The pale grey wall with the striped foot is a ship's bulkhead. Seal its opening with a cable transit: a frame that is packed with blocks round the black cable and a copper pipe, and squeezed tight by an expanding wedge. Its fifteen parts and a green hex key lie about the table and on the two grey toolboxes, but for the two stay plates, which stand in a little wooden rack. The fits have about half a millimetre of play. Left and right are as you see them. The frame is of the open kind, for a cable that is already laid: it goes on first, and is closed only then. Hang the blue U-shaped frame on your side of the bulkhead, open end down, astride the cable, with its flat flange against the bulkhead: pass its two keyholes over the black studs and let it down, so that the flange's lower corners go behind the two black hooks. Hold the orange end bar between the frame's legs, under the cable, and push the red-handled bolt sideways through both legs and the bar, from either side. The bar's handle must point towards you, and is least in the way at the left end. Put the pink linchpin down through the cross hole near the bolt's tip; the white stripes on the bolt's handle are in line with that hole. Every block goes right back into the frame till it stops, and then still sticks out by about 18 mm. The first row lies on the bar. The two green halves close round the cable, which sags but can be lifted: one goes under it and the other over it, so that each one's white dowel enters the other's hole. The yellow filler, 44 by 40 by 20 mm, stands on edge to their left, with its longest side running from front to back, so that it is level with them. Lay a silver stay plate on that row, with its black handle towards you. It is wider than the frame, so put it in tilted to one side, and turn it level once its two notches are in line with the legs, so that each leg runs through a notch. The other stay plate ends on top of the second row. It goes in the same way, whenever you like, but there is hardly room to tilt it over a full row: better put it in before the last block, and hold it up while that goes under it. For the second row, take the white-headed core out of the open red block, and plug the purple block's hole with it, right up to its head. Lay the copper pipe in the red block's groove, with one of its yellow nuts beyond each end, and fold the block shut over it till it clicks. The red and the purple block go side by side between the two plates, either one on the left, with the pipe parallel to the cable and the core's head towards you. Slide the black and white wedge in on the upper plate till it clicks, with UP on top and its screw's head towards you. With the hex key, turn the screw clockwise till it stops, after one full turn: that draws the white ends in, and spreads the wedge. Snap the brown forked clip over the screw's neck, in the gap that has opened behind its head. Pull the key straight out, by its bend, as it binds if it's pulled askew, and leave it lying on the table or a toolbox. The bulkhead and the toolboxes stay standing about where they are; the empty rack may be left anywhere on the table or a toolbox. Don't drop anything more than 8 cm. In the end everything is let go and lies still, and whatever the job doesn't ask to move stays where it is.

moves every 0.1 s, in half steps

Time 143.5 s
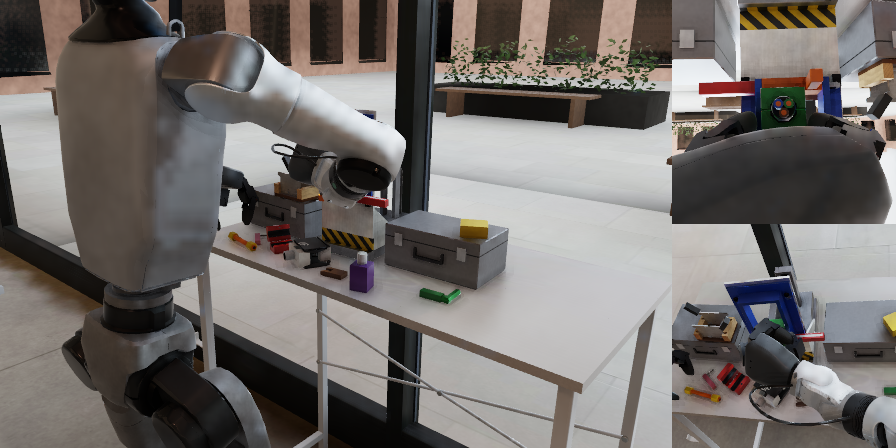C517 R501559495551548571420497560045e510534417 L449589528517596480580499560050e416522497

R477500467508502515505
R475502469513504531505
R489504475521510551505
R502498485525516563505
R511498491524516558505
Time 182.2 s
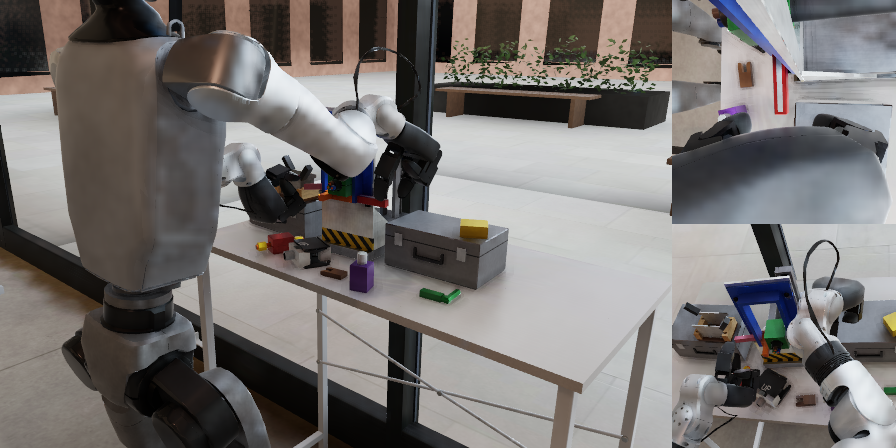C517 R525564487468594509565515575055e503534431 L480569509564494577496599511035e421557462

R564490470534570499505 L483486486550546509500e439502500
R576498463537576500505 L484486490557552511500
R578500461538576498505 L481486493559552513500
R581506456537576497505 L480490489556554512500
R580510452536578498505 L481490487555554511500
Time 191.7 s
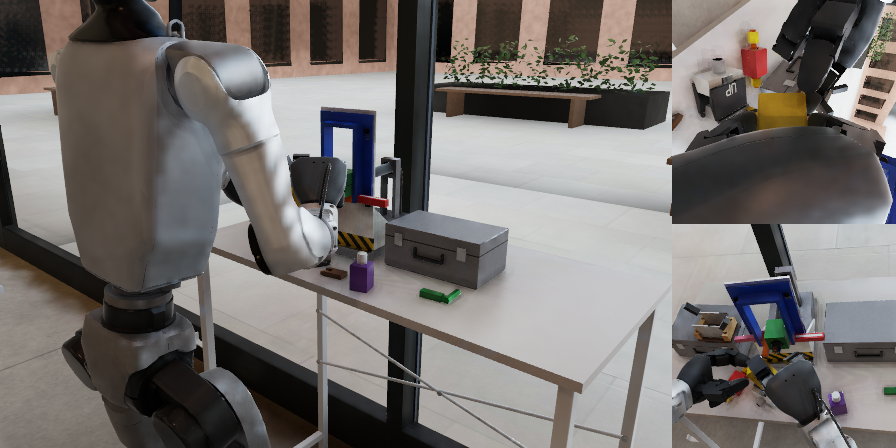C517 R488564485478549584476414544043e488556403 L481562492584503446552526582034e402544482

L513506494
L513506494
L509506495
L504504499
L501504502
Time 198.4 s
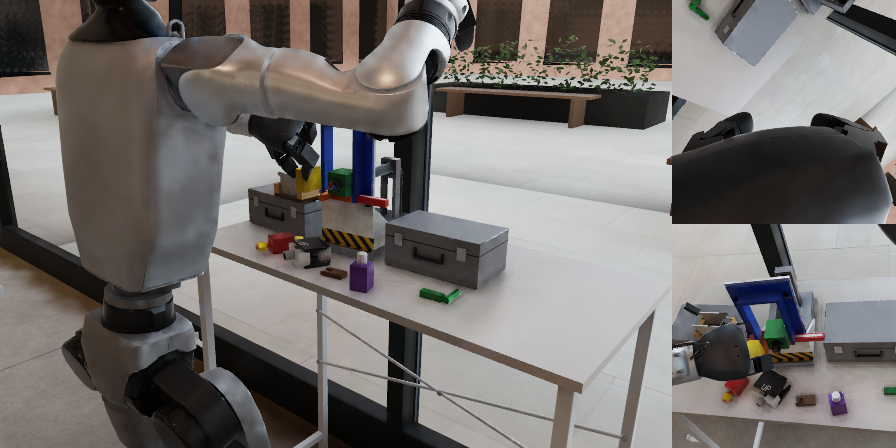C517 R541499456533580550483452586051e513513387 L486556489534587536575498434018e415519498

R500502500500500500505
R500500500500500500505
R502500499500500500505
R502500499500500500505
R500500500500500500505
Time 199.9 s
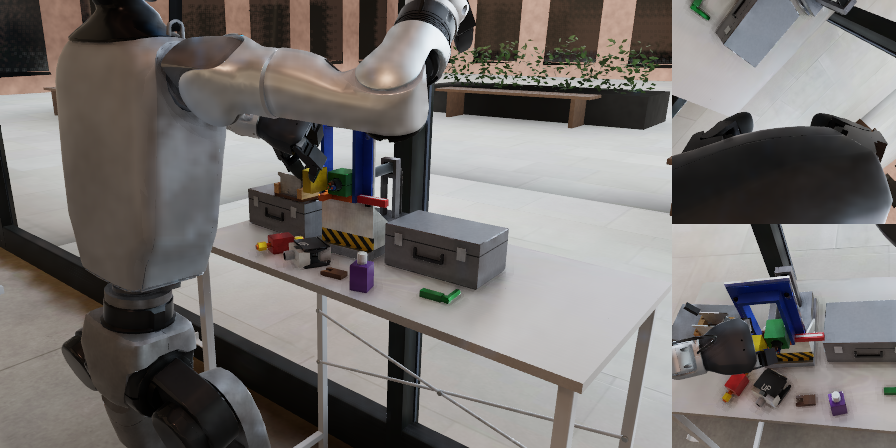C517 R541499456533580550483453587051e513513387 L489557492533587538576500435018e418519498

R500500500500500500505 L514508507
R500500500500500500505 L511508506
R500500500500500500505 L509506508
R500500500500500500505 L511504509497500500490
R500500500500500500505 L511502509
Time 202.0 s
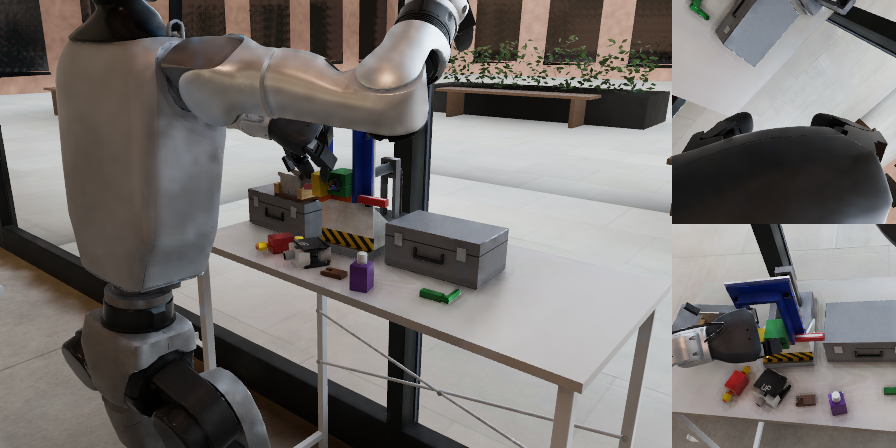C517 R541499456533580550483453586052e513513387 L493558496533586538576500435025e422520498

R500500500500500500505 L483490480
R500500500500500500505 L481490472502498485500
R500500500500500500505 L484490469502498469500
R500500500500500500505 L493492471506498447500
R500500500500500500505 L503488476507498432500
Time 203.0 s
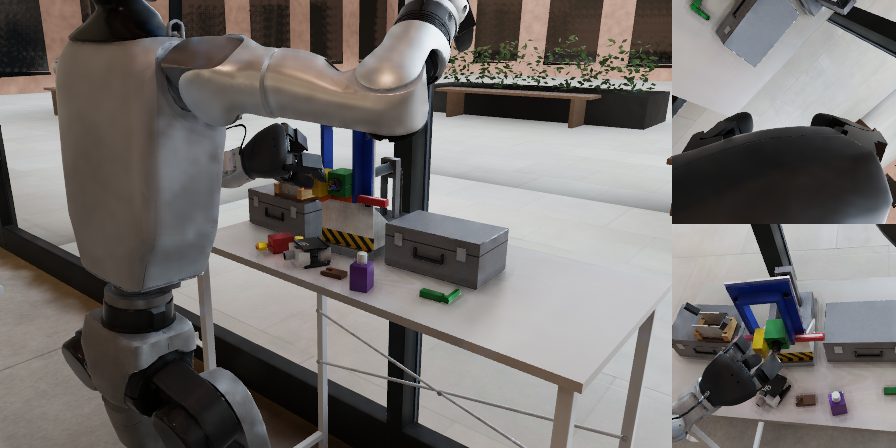C517 R541499456533580550483453586052e513513387 L493558488576548544564456437025e415538490

R500500500500500500505 L501496502505498485500
R500500500500500500505
R500500500500500500505 L499500493
R500500500500500500505 L499502493
R500500500500500500505 L499502493
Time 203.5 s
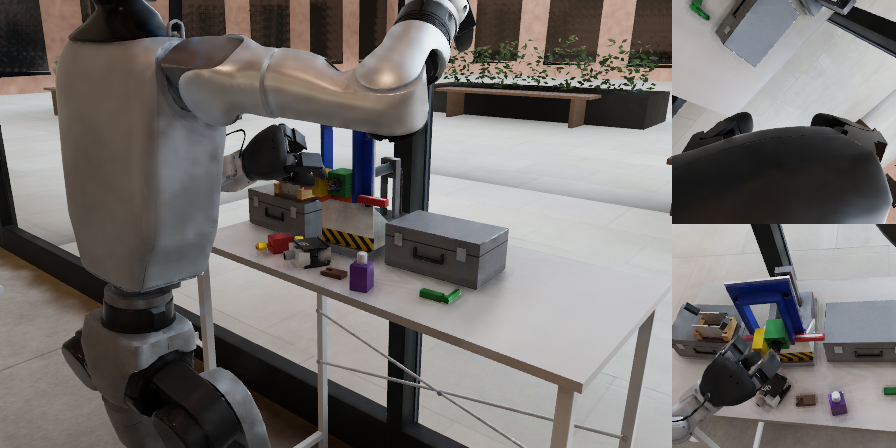C517 R541499456533580550483453586052e513513387 L493558489577544546563455437025e415540489

R500500500500500500505 L498502494
R500500500500500500505 L499502496
R500500500500500500505
R500500500500500500505
R500500500500500500505
R500500500500500500505
R500500500500500500505 L504502502
R500500500500500500505 L507502508
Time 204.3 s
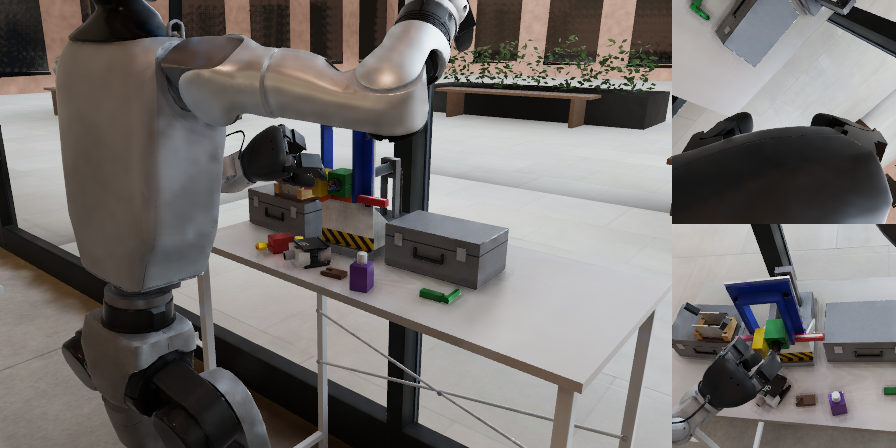C517 R541499456533580550483453586052e513513387 L493558488578543545562454436025e415540489

R500500500500500500505 L508504509500502503500
R500500500500500500505 L510502515
R500500500500500500505 L513498518
R500500500500500500505 L510496518
R500500500500500500505 L510496518
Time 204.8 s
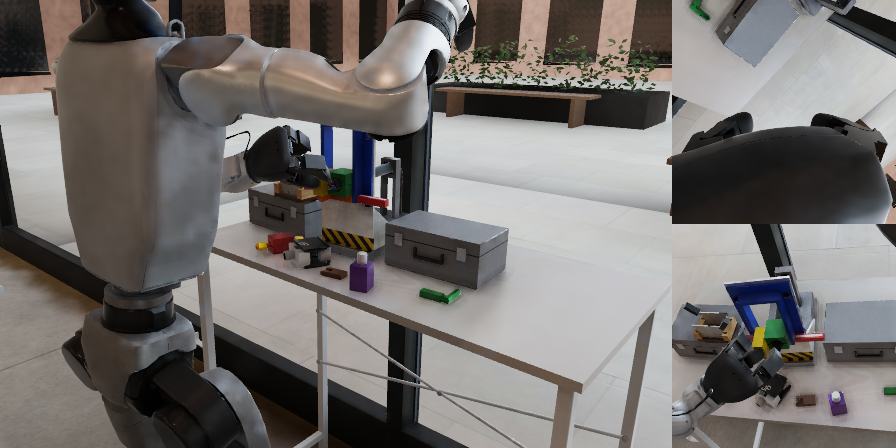C517 R541499456533580550483453586052e513513387 L494558489578544544562455435025e417540489

R500500500500500500505 L511496519
R500500500500500500505 L511496519
R500500500500500500505 L510496518
R500500500500500500505 L511494519
R500500500500500500505 L512494516
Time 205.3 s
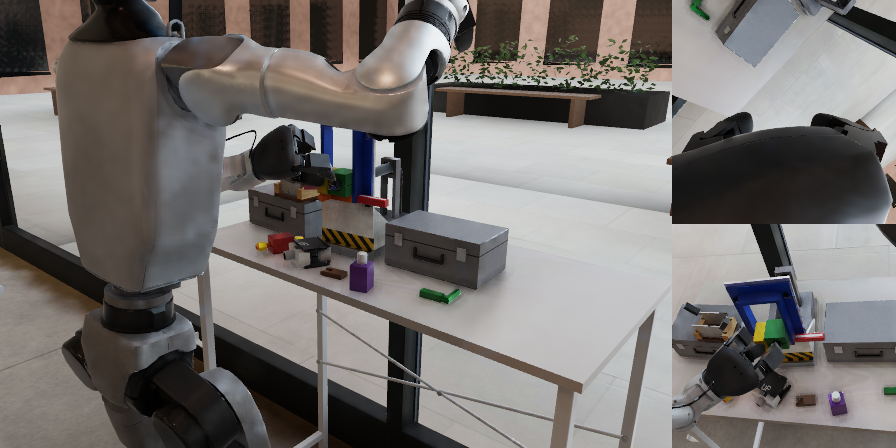C517 R541499456533580550483453586052e513513387 L496558492578544544562455435025e418539489

R500500500500500500505 L508496515
L505496509
L502494509
L504494507
L504494507
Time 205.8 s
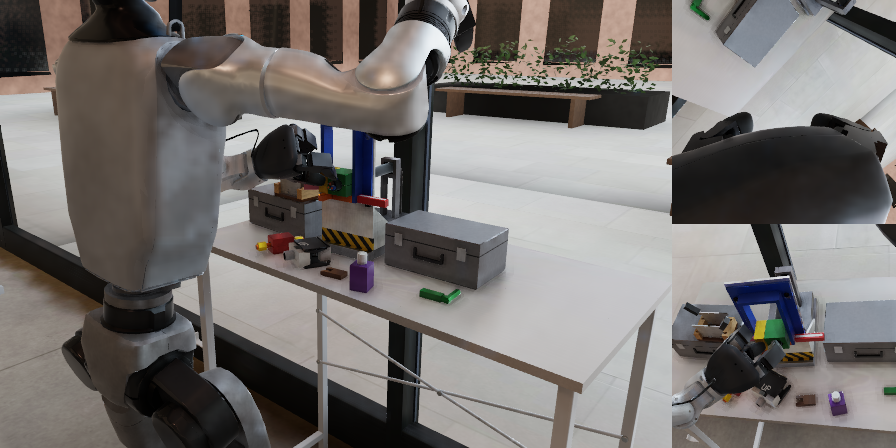C517 R541499456533580550483453586052e513513387 L497558493578544544562455435025e419539489

L502496506
L501498504
L501498504
L501498504
L491498492500498500506
L482498479500498500506
L473494484486490496505
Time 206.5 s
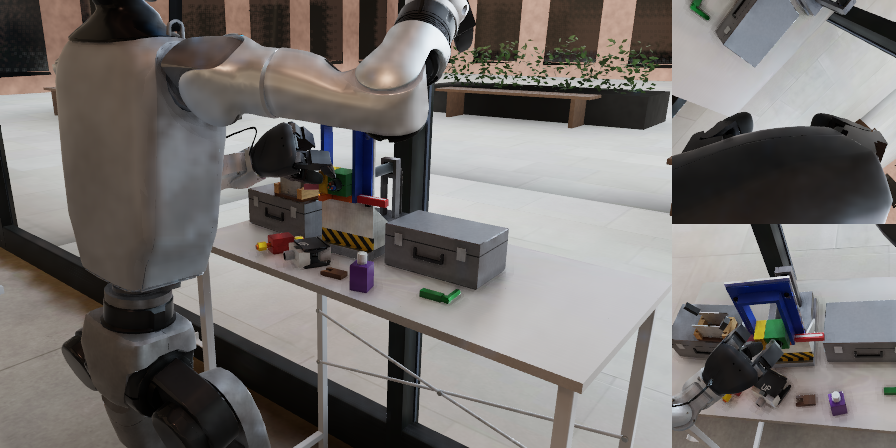C517 R541499456533580550483453586052e513513387 L495557492577545546564454438026e417539489

L471492488472484492505
L468488518453472488505
L463482540442462485505
L461486555436460487500
L461488558433460487500
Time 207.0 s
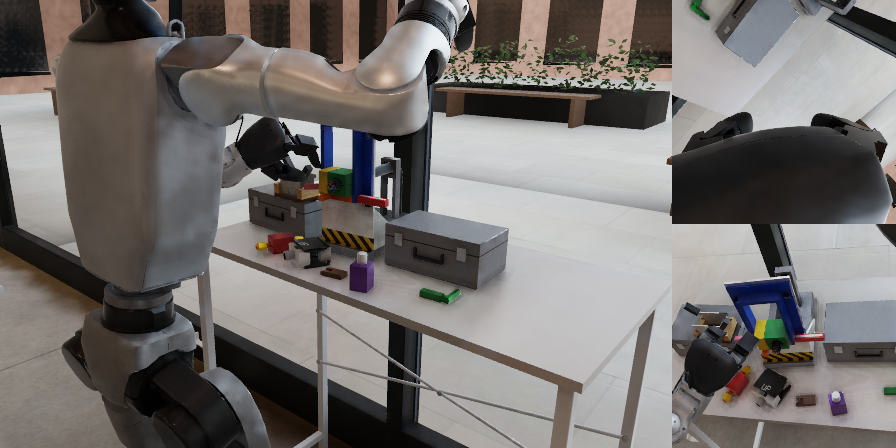C517 R541499456533580550483453586052e513513387 L488555499569557545570433476027e411541487

L465492560431464488500
L469496559430464490500
L481498557430466492500
L488502553428468494500
L494504551428470494500
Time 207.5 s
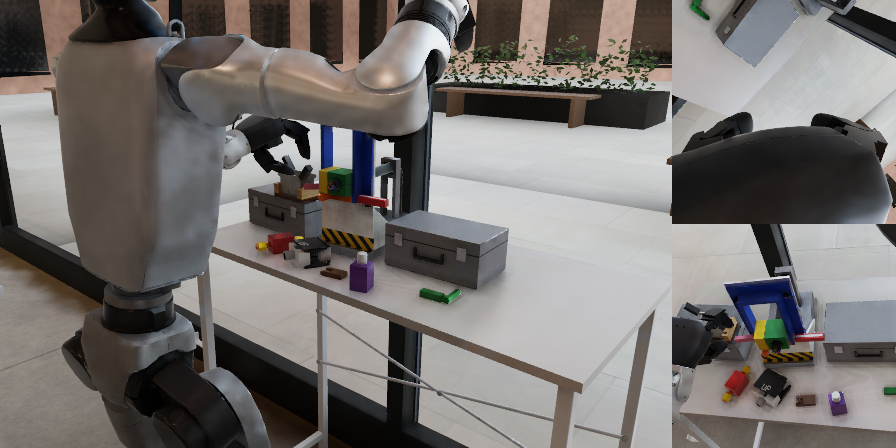C517 R541499456533580550483453586052e513513387 L483555512562573528566432532027e410541487

L498504549429472495500
L501504550428472496500
L502504548428472499500
L501504541436474500500
L499506535446478502500
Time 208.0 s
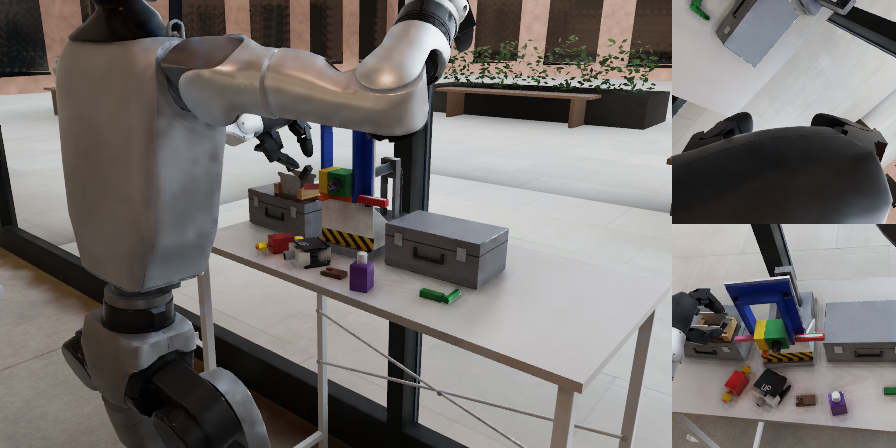C517 R541499456533580550483453586052e513513387 L484555523561579500553459574027e416540489

L497508521467486502500
L496504511486494502500
hold
hold
hold
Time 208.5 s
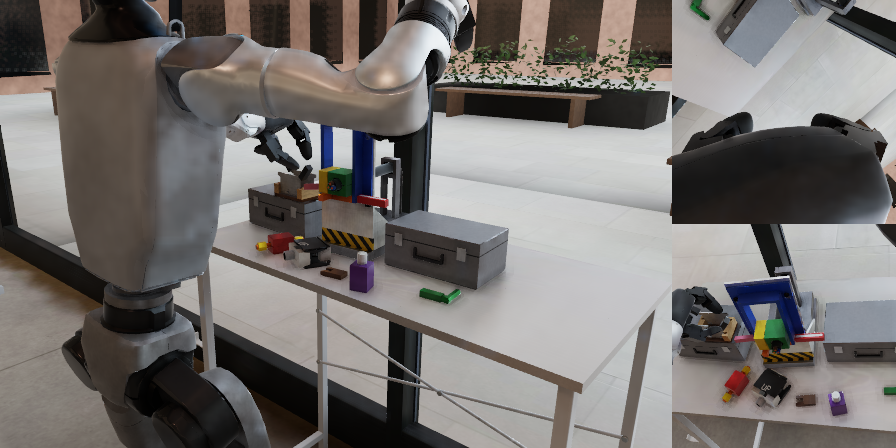C517 R541499456533580550483453586052e513513387 L484556524560580494550468581027e418539490

hold
L503502500
L508508501506502500500
L511512501
L511514501
L508512501
L508512501
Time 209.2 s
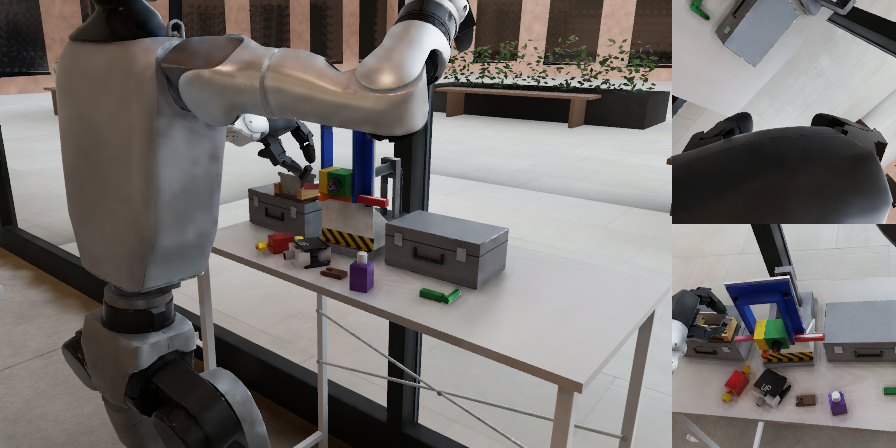C517 R541499456533580550483453586052e513513387 L486559525560580495550467580027e420539489

L508514501
L510516499
L510516499503502500500
L509512498
L504506499
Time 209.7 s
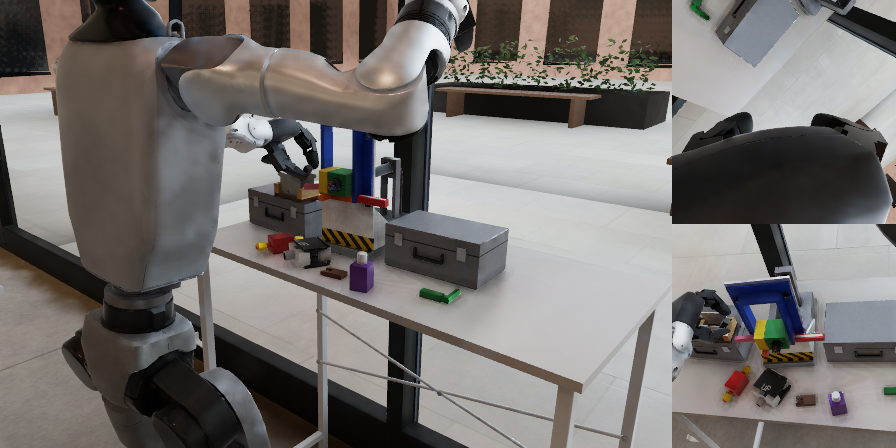C517 R541499456533580550483453586052e513513387 L487561525560579495550467580027e421540488

L504502499
hold
hold
hold
hold
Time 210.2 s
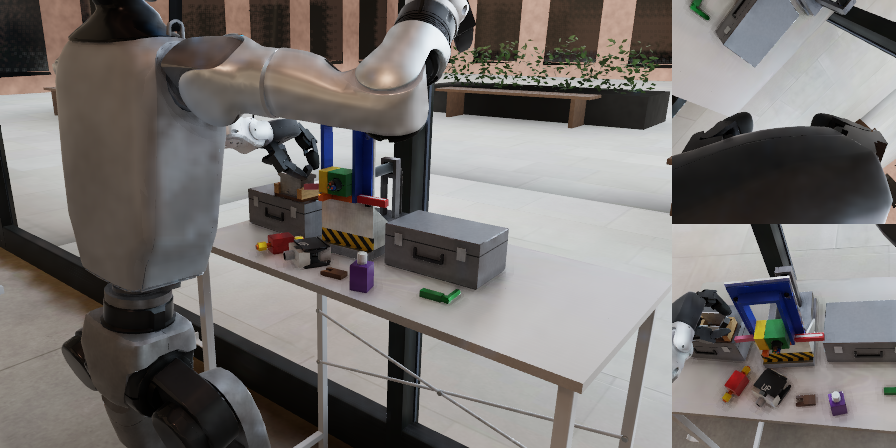C517 R541499456533580550483453586052e513513387 L487561525560580495551466579027e421540488

L502500499501502502471
L500500500500502500471
L500500500500500500481
L500500500500500500488
L498500501500500500488
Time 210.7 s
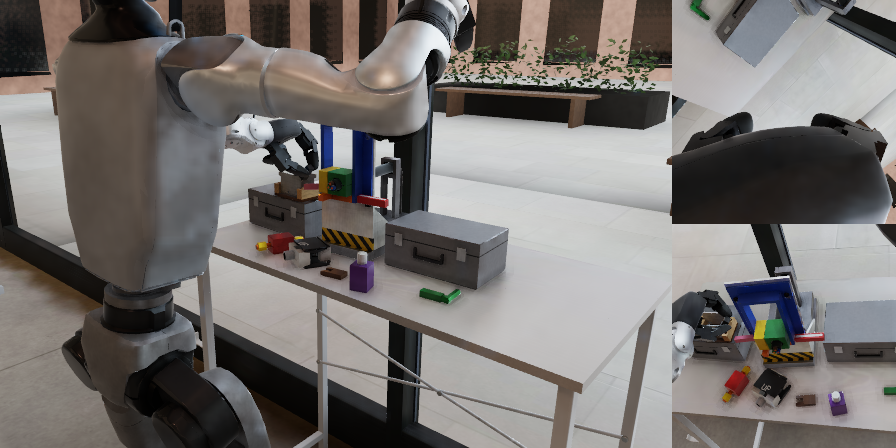C517 R541499456533580550483453586052e513513387 L488561525560580495551466579015e421540489

L500500500500500500488
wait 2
L499488498
L499478498
L499466498
L502464499
L502464499
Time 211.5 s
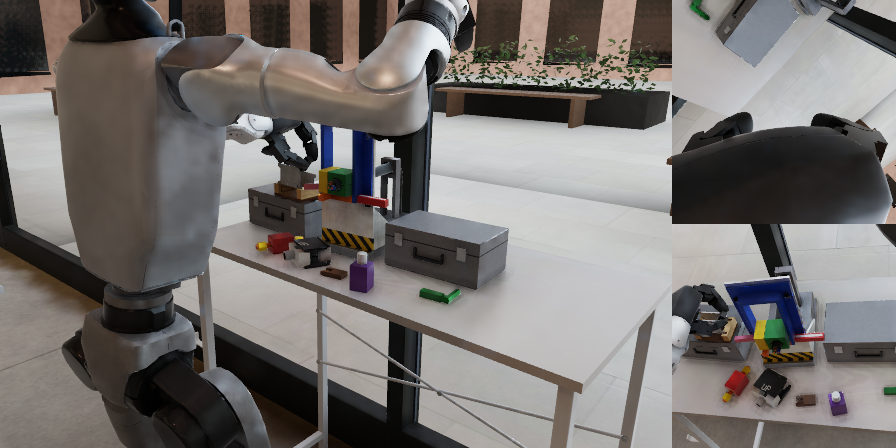C517 R541499456533580550483453586052e513513387 L487556525560580496552466578015e421538490

L502466499
L500476497
L500488497
L500496500
L500496500
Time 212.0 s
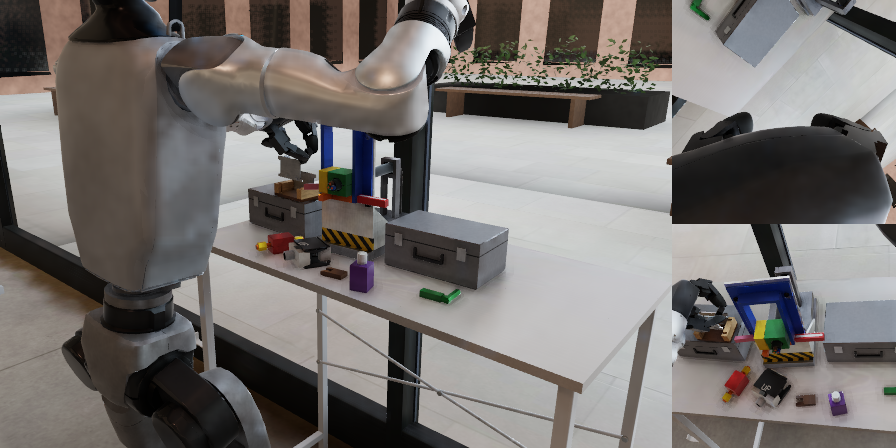C517 R541499456533580550483453586052e513513387 L488553525560580495552466579015e421537491

hold
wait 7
L502480496515510502490
L505462493529520506490
L507438486550532509490
L510428478560540511490
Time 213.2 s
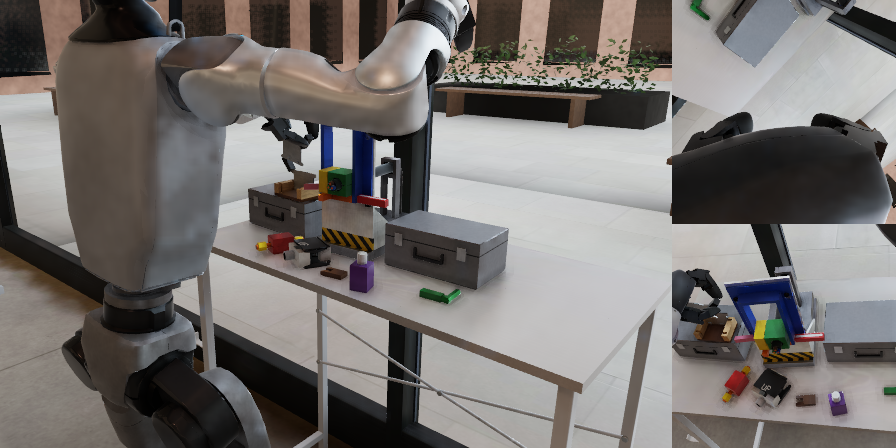C517 R541499456533580550483453586052e513513387 L488545524558582504561454564015e418532493

L510424472566544514490
L509428468567546516490
L505438464567546516490
L503446460567546516490
L500462455565544517490
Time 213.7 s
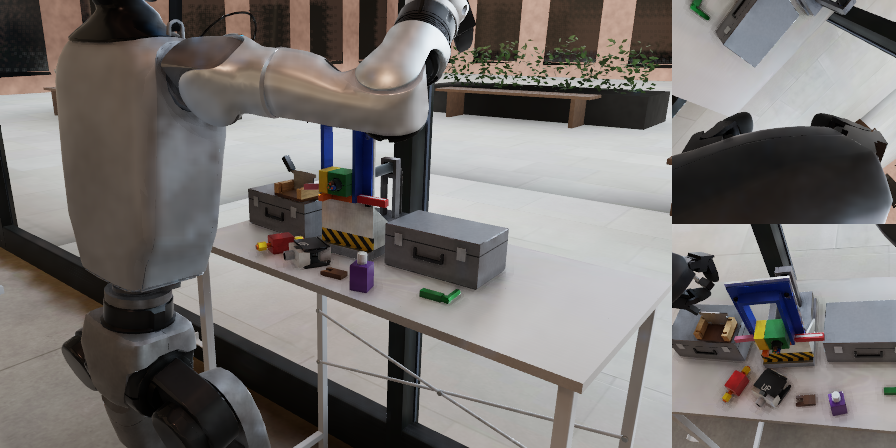C517 R541499456533580550483453586052e513513387 L489529517554580527581442512015e412522497

L496472450567544519490
L491492447564544521490
L488502444564546524490
L484518442562546526490
L483526441562546528490
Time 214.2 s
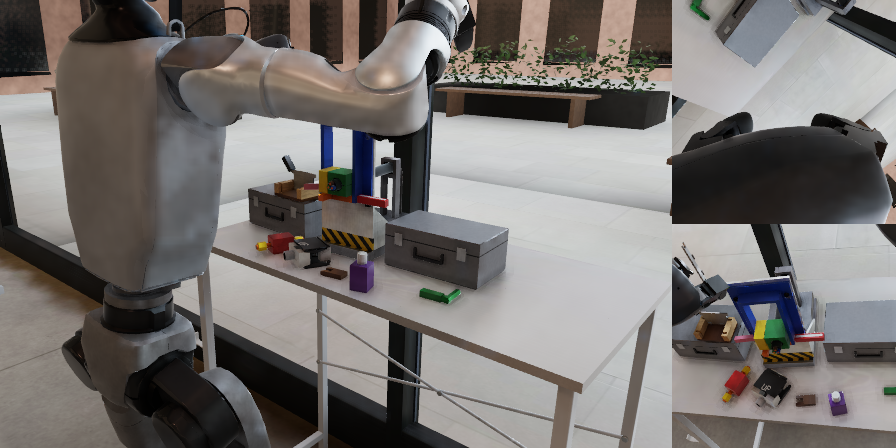C517 R541499456533580550483453586052e513513387 L486528505554571545583463459015e407515497

L480538441559546531490
L479544439559546534490
L481562445557544538490
L485572449555544539490
L495590464554540543490
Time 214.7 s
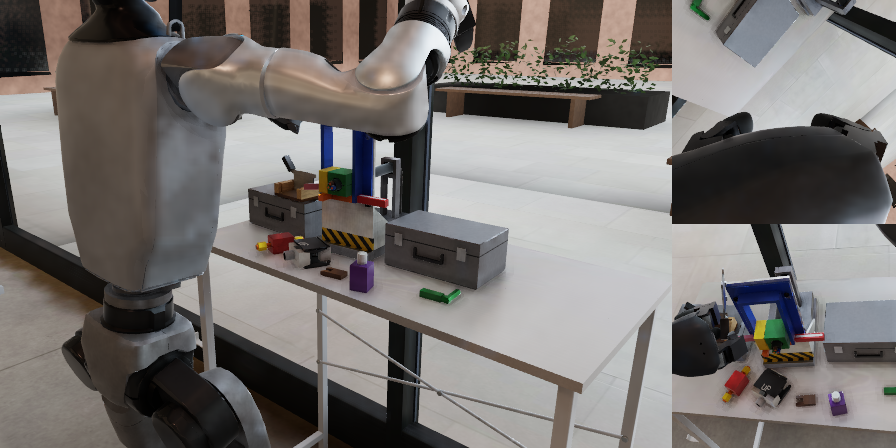C517 R541499456533580550483453586052e513513387 L483537493555563555568504427015e406512497

L502600475553538549490
L509598492545530548490
L509592508538520544490
L503560513522508528490
L498532513510500515490
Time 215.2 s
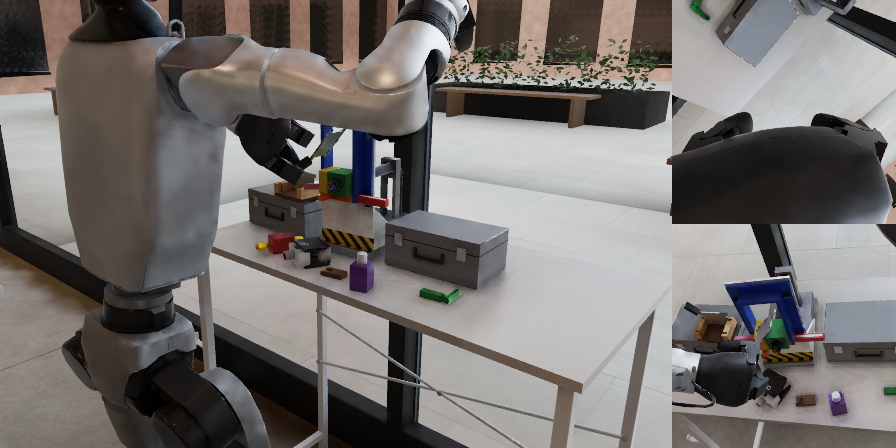C517 R541499456533580550483453586052e513513387 L484554489551561561541546421015e417515499

L496512511502498506490
L498506507
L500504506
L501504504
L501504504
